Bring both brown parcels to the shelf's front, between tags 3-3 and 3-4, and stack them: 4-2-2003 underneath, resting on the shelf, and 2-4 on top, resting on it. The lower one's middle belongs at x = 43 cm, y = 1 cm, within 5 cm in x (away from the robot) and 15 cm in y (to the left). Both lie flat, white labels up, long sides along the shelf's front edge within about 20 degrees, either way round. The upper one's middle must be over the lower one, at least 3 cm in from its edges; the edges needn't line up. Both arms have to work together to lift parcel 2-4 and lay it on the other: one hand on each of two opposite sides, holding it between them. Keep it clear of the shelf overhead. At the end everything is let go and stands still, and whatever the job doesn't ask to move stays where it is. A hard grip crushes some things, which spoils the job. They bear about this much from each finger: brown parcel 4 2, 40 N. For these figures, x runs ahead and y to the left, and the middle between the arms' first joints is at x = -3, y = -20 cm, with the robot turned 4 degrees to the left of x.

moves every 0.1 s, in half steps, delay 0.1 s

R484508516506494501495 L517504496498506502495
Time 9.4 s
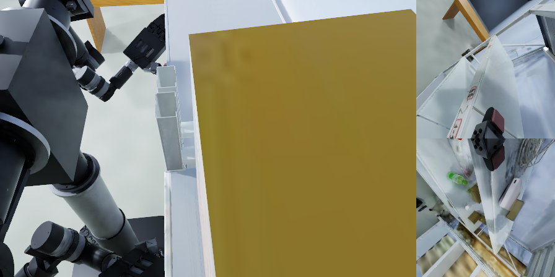C552 R486695273593536512524468409117e368712255 L455695509592537512500529404122e352715508

R470518531512490501495 L535506494498514502495
R452528549518484504484 L554508490496522503500
R438534563522478505483 L566512486495526505500e510494529
R435534571522478505490e436472492 L568512484495528505500e509494529
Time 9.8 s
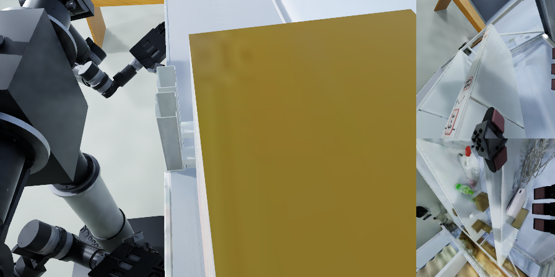C552 R478699281590535525534479408095e362710254 L464697507592539498487526404117e355714513

R438532575521478507487e440472499 L566512484495528505500
R440532577523478509491 L567508482496528503500
R444530582523476507489 L567508480496530503500
R447528586521476507493 L563506479496530503500
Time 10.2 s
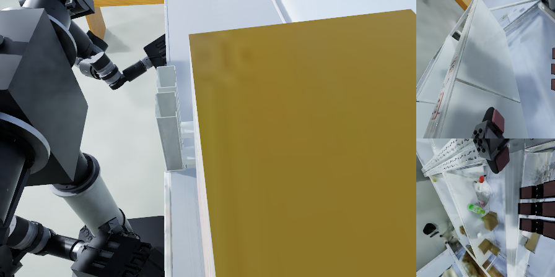C552 R465706298582532547550497414072e352705252 L479700502587542476465522409117e359712521

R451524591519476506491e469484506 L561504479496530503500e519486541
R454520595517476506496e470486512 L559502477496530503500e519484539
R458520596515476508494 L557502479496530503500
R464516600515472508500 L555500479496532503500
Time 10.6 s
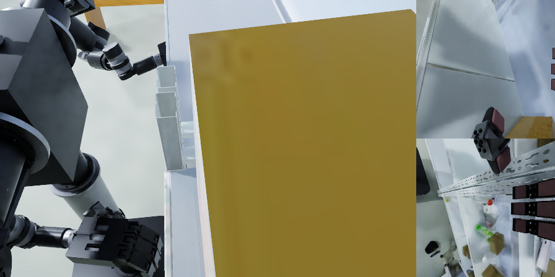C552 R455711318570528565565512425057e347702253 L492701496578543454443517419117e364708531

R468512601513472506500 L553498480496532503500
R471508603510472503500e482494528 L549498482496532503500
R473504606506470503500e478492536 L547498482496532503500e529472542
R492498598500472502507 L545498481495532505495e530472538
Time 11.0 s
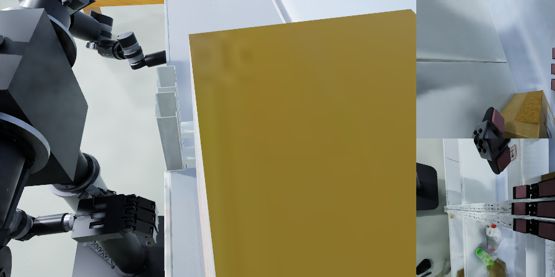C552 R448713341553524582579520443058e346702256 L503702490562543434424512436117e372702543

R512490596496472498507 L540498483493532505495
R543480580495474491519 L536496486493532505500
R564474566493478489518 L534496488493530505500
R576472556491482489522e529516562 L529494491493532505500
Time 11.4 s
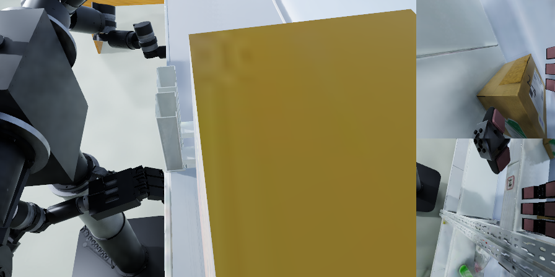C552 R451712359537525589589517458077e350705263 L510702486544542420411505454112e378696551

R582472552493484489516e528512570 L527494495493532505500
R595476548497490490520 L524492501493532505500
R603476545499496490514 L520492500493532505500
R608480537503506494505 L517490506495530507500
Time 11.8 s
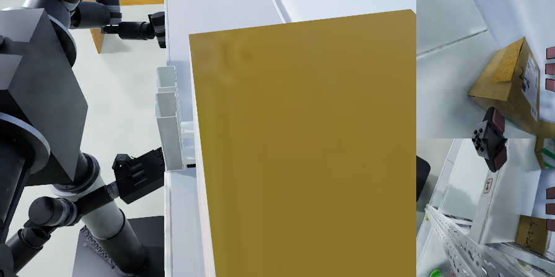C552 R471706372528528592595506469111e360709278 L515701483517538409402498481112e387688557

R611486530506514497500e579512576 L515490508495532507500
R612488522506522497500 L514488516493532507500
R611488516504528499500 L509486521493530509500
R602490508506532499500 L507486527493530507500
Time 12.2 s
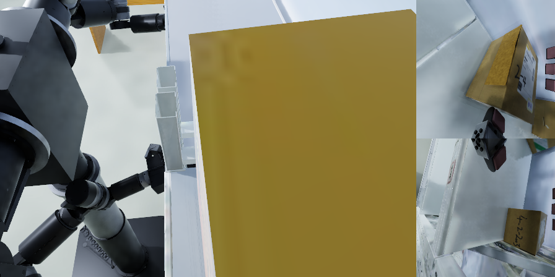C552 R495704377541524588590506457113e377711294 L517699485491533406401491506112e398683558

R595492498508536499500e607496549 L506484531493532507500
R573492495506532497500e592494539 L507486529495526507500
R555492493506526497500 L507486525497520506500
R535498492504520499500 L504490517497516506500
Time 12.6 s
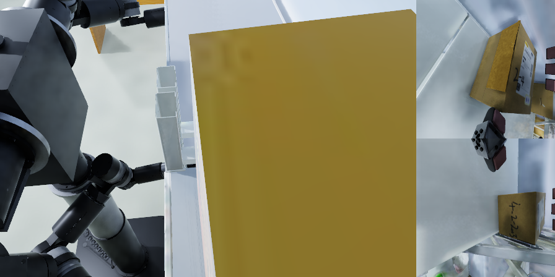C552 R513703376562519577577508436113e395710305 L518697491469528409405486528112e411678556

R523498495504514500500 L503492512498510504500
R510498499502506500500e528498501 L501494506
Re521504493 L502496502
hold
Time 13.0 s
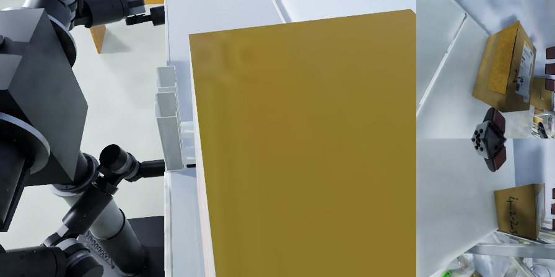C552 R517703375568517572571510430113e401709309 L518696493463526411407484534112e417675554

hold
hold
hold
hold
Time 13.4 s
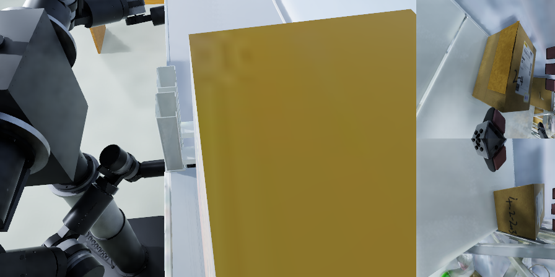C552 R517703375568517572571510430113e402708309 L518696493463526411407484534112e417675554

R528498501500500504500 L517502510500496500500
R556494503501500508500 L534502518500492500500
R583496500503500508500 L550512516500490500500
R599502496501500508500e597480502 L561524513500490500500
R572514491e583490484 L541526497500494500500
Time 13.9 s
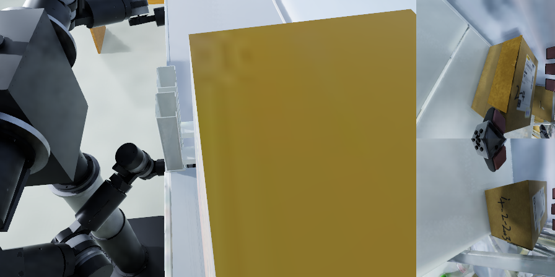C552 R528703375567520572571514431113e409706311 L525697497467526409406484529112e421674551

R542522487 L518524482
R513526490 L505522491
R499520494 L498518500
R496510500 L498510502
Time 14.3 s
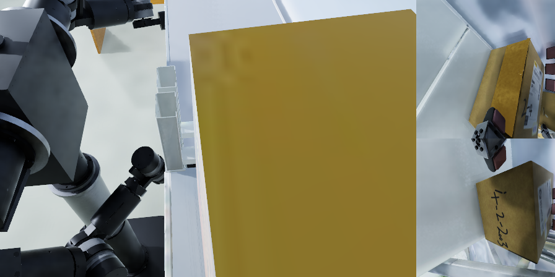C552 R538707373566521572570515431113e420706308 L530703496470526408405484527112e426674546

Re511500491 L500504500
Re511500491
hold
hold
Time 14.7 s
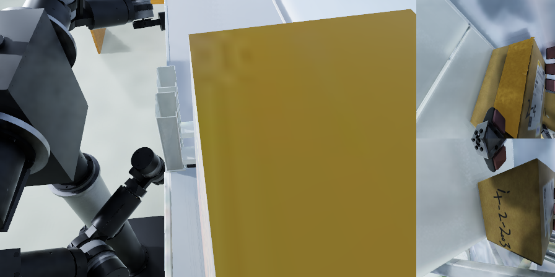C552 R538708373566521572570515431113e421706307 L530704496470526408405484527112e426675546

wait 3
R492504503 L495508495500490500500
R483508506500496500500 L489516489500482500500
R472506513500492500500 L478516481500472500500
R466504516500492500500 L475506475500464500500
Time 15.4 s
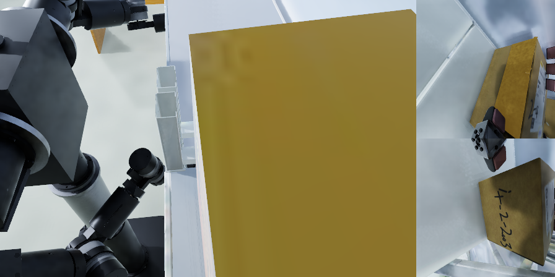C552 R535709374565521573572514432113e419707306 L529705494480526406403485517112e417679549

R462502517500490500500e495512477 L473506473500462500500
R462502517500490502500e497512473 L478506469500462500500
R464500518500490500500 L480504467500462502500
R462500517502490500500 L484502468500462502500
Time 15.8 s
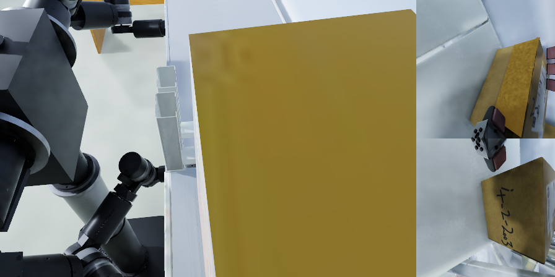C552 R528709378560521577576515436113e417709302 L526705489505526404402485491112e398687554

R462502517500492500500 L484502466500462500500
R462504517500492500500 L484502464498462500500
R462502517500490500500e494508479 L484502464498464500500
R464502518500490500500e499508478 L485502462498464500500
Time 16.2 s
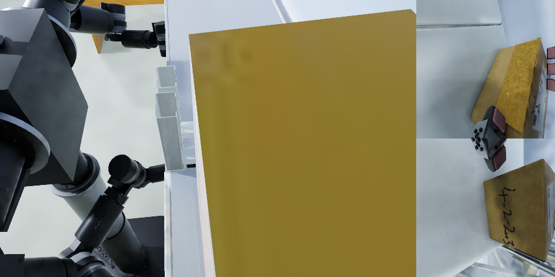C552 R519709382554521581581515443113e413711299 L523705482537526411410485458112e391696546

R464500518500490500500 L487502460498462502500
R462502517500490500500 L487502456498462502500
R462502517500490500500 L492500453498462500500
R462502517500490500500 L496500451498462500500
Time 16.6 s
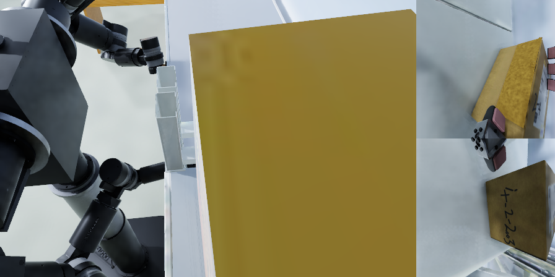C552 R511709386548521585585514449113e411713296 L521705475562526426427485434112e390708525

R464502518500490502500 L498500449498462500500
R464502518500490502500 L498502451498462500500
R468502516502492500500e502504486 L500500452498462500500e530500369
R474502513500494500500e503504488 L502500454500462500500e539488376
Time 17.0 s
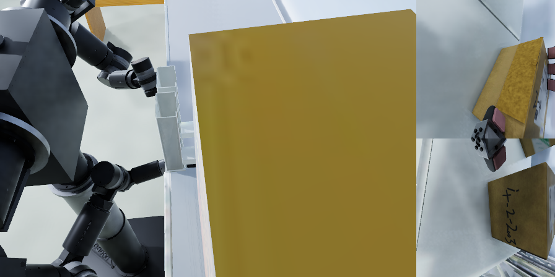C552 R503709389542521588588515455113e408714293 L521706466581526448450485415112e393714495

R487500506 L505498462500468500500
L504498468498474500500
L503498478500482500500
L502498484500488500500
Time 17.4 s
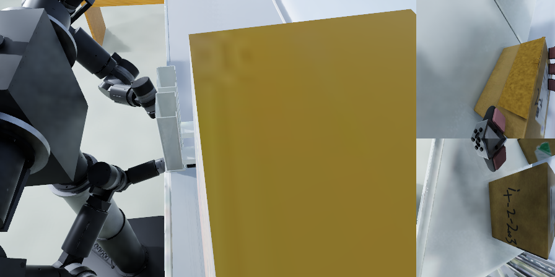C552 R501709391540521589589515457113e408714292 L521706459591525468471485406112e400710475

L501500492
hold
hold
hold
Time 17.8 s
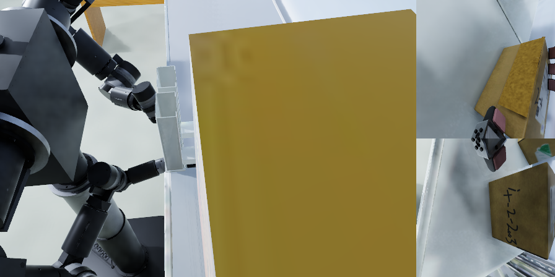C552 R501709391540521589589515457113e408714292 L522706458592525471475484405112e401709471

R501484510510496501500 L492484503492508499500
R500466520520492502500 L481468506484518496500
R502450520530490506500 L470456516475526491500
R503438523537490509500 L461448525467532490500
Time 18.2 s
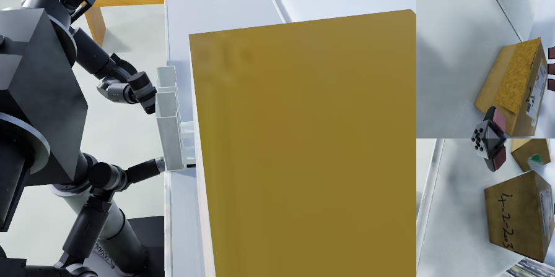C552 R500704394535512593590521463113e409714292 L519701458589520460465477409112e397711477

R509442507541494513500 L459456539465532488500
R511450495540496515500 L462466548463530485500
R516454484540502515500 L462474562465530488500
R521454478540508517500 L463476572465528490500
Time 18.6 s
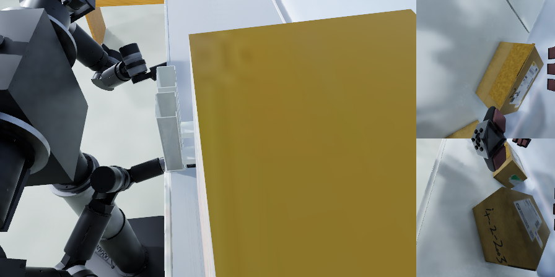C552 R502693395532486594589540476113e410714292 L511691466577497436441459431112e384715500

R523458477540510519496 L464478580465528492505
R525458475540512517500e500494516 L468480581465528494505
R527466475540512515500e504494515 L472482577464528496500
R531474478541512513500 L477486572464528498500e440440610
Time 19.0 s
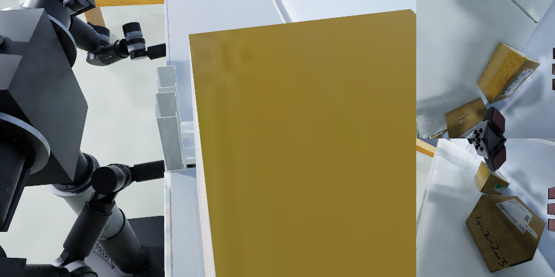C552 R507684390542462583580558485109e409713296 L504686480560471425425447461117e371707531

R537492474539514513500 L482494568466530500500e456434599
R539506475539516511500 L486498565463532504500
R535518476539514511500 L494504564465532508500
R529526477539510511500e510498501 L498508564467532510500
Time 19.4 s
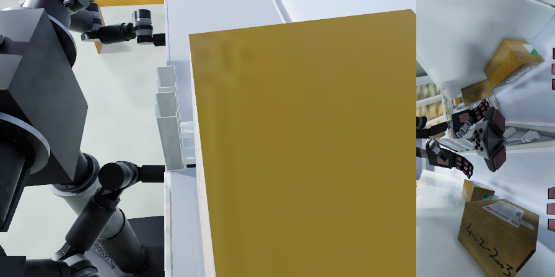C552 R515682385554443562574568498109e408712299 L500684493541449425420440497117e364693553

R519532474541506511500e508504487 L504514565466530512500
R511536475541502513500 L510518566466530514500
R506538481535502512500 L517524558468530516500
R504538484529504510500 L524528553470528518500
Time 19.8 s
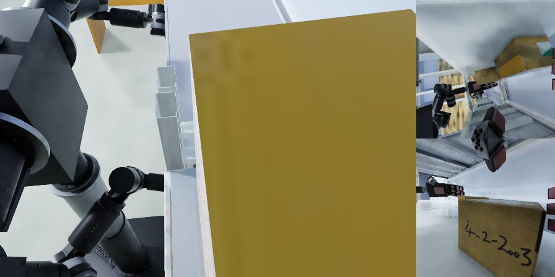C552 R518688380561433542568572515109e408712298 L500687504530433432429437530117e370677569

R503530490519502508500 L528534538474524517500
R503522494511500505500e507502491 L527538523480518514500
R502510496506500503500e511502491 L521532513487512510500e546526473
L517524506491510509500e529530473
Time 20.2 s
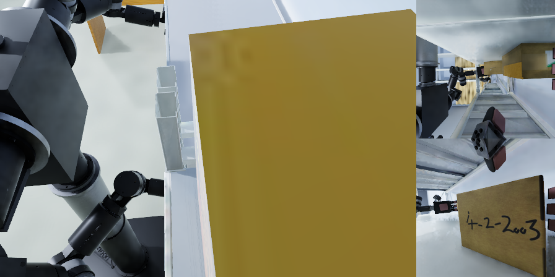C552 R519695378566431530564572527109e407713297 L505694513528423443446438557117e387673570

L508516501496504503500
L502504500
hold
hold
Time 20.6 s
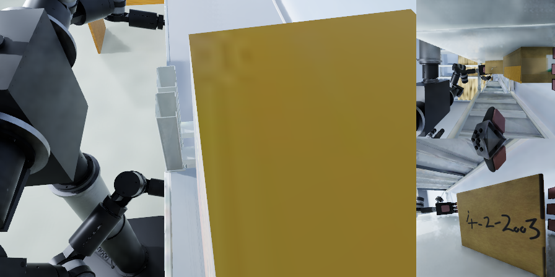C552 R519695378566431530564572527109e407713296 L506697513529422444449438560117e390677567

hold
R497500512500498500500
R495502524500496500500
R495502542500490500489
R493504554500484500489
